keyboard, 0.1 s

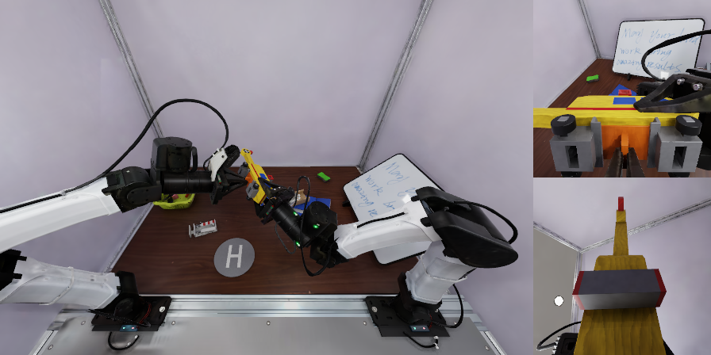R -25 341 382, -64 -29 71, -47 88 -6, 44. L -70 324 386, 85 34 41, 38 14 -91, 5. Camera 651, 0 63 78, 100 1 0

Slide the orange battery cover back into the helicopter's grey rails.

R> x44 L> a1 f1 z14
